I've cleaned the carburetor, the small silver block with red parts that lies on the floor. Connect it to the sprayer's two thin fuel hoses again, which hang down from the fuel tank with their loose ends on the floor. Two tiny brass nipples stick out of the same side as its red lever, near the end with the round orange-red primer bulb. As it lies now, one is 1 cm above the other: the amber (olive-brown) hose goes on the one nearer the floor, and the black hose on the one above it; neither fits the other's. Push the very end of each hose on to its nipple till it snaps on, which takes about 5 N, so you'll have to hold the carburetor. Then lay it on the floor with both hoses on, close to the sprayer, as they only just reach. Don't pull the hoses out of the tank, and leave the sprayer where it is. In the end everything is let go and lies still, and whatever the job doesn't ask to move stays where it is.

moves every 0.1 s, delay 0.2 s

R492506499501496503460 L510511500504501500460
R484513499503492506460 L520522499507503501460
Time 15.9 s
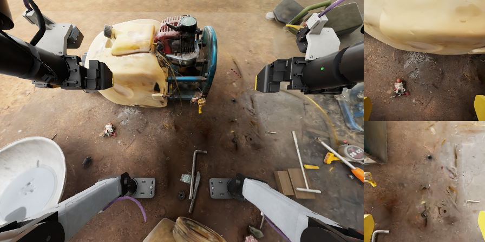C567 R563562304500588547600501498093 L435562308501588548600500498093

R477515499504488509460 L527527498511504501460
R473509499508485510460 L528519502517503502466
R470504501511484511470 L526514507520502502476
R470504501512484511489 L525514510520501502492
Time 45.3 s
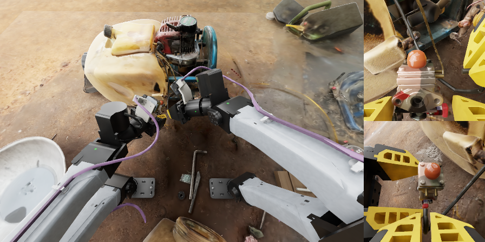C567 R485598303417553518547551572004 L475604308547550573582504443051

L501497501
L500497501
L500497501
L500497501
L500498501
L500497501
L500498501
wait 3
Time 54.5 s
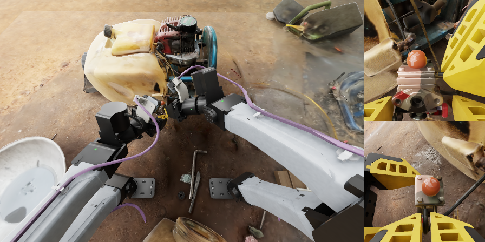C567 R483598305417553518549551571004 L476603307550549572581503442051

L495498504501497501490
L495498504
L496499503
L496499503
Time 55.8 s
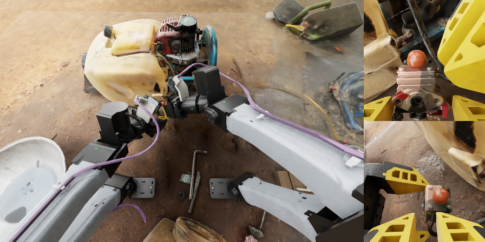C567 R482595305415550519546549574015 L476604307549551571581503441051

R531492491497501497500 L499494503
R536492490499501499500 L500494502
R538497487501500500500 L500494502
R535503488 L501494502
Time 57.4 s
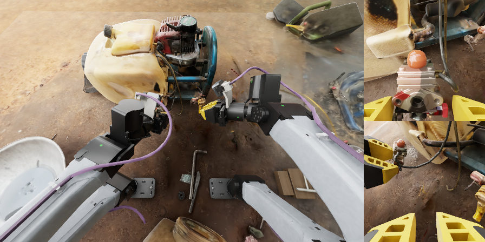C567 R517594303418548531552539576015 L476605307529561574595491470051

R499508490494500502500 L486524489478473500490
R500504494496500501500 L487524488478473501490
R501502497 L486524487478473501490
L486524485477473502490
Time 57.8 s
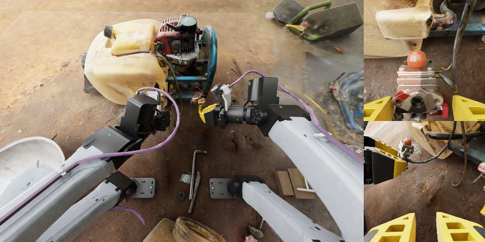C567 R516596300417548528550543575015 L475608306516572568599484494051

L485525484477474502490
L485525483477474503490
L484527481477474503490
L484527480476474504490
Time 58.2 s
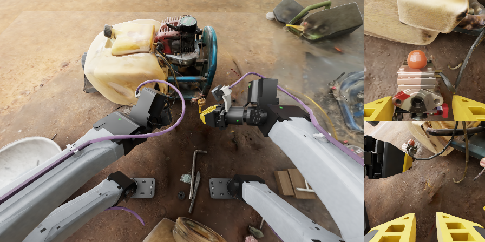C567 R516597299417548527550545574015 L474611306506581559597481516051

L484529479476475504490
L484529479476475504490
L483533478475475504490
L484536478474475504490
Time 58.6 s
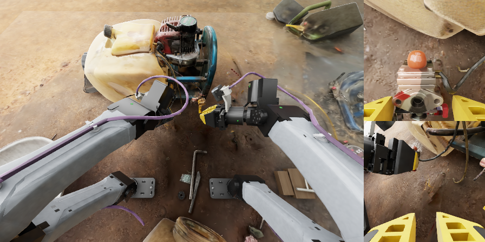C567 R516597299417548527550545574015 L474616306497590544589482542051

L484530478478481504490
L485528477480484504490
L486525476482487504490
L486525478482488505490
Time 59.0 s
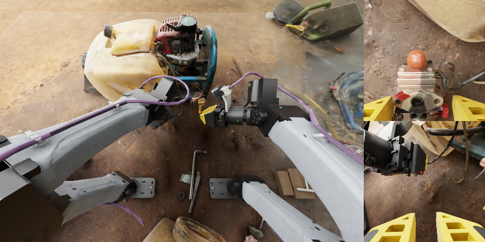C567 R516597299417548527550545574015 L473622306492595531579487561051

L486525477482490505490
L486522477483491505490
L486520477485493505490
L486520477486495506490
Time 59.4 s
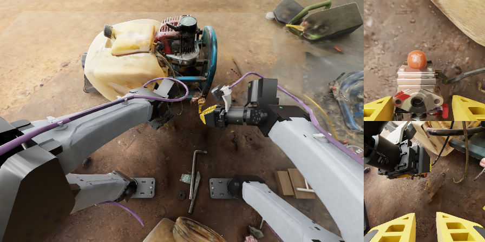C567 R516597299417548527550545574015 L473627306491596525573489568051

L486522477486496506490
L485522477487497506490
L486520477487497506490
L486519477487497506490
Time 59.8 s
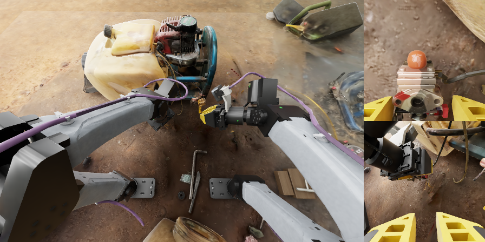C567 R516597299417548527550545574015 L473628305491597522571490570051

L485519477487497506490
L485519477487498506490
L485518477488498506490
L486515478489498506490
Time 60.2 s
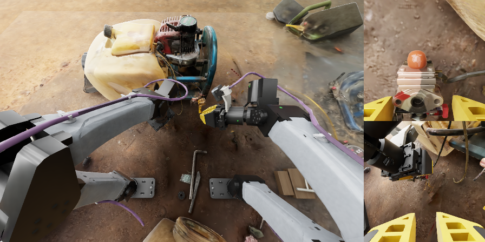C567 R516597299417548527550545574015 L473629305491597522570491571051

L489510480491499505490
L492505484493500504490
L494503487494500503490
L495502489495500503490
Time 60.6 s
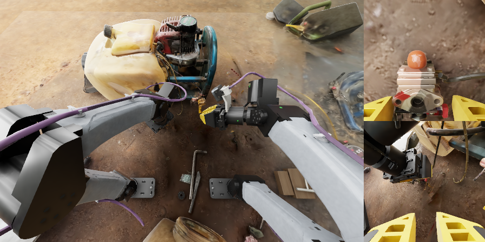C567 R516597299417548527550545574015 L471632303488598516569496572051

L497501493497500502490
L498501496
L499500498
hold
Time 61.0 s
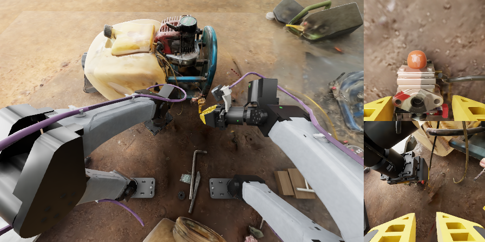C567 R516597299417548527550545574015 L470633300486598512569501572051

hold
hold
hold
L501500501500500500517
L500500501500500500517
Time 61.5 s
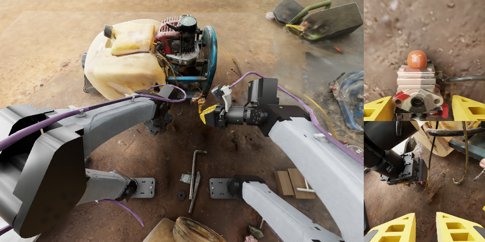C567 R516596300417548527550545574015 L470633300486598511569502572051

L500500501501500500512
hold
hold
hold
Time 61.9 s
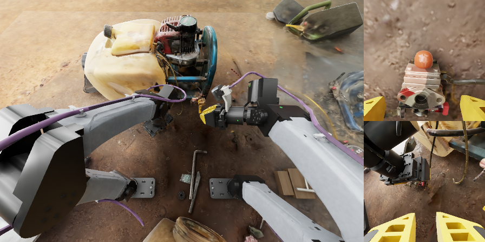C567 R516596300417548527550545574015 L470633299485598511569502573066

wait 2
L505478500502502500500
L509457498503503500500
L515451502507510502500
L520452508513516502500
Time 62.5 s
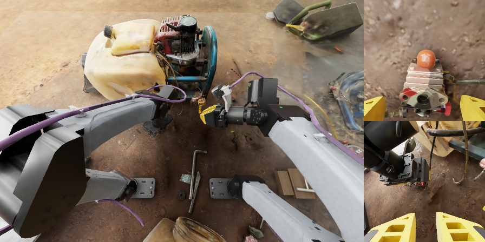C567 R516596300417548527550545574015 L469632299485598510569503572066

L518468509514520504492
L516478511514522505492
L516483515516523505484
L518484519518524504484
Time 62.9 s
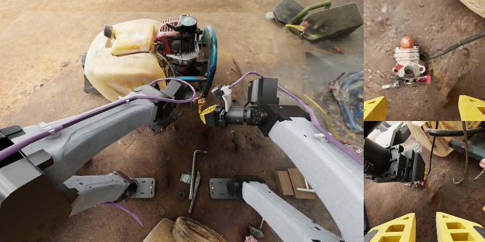C567 R516596300417548527550545574015 L475622300485597521578498562061

L520486520519525504484
L522485523520525503484
L523484524521526502484
L524482525521526502486
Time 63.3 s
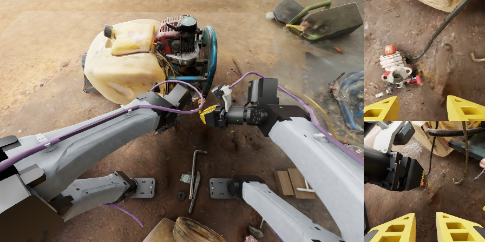C567 R516596300417548527550545574015 L478621302486593534590498543037

L526481525522526501492
L528480526522526501500
L528481526522526501500
L529481527523526501500
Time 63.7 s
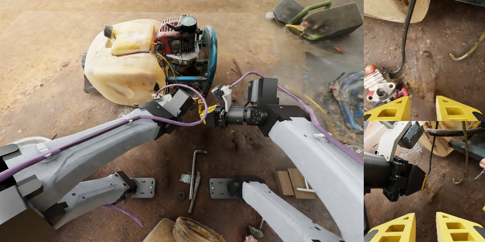C567 R516596300417548527550545574015 L482621305491588546597498523020

L529484529523526500500
L529486530524527500500
L526483527520520498500
L524485526517516496500
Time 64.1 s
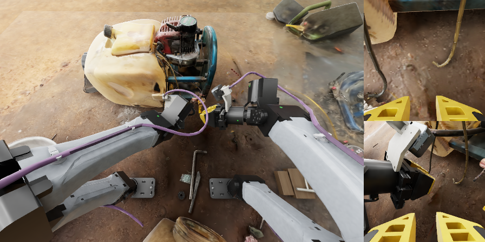C567 R516596300417548527550545574015 L487623310501581559600502497020

L522488524515513495500
L519496521512512496500
L515499519510511497500
L515496519509510496500
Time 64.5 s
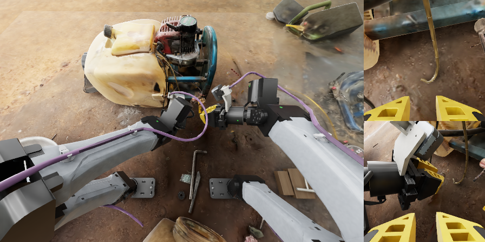C567 R516596300417548527550545574015 L491622314509574567598504482020

L516493518509509495500
L516493517509508495500
L515495516509508495500
L513494514508507495500
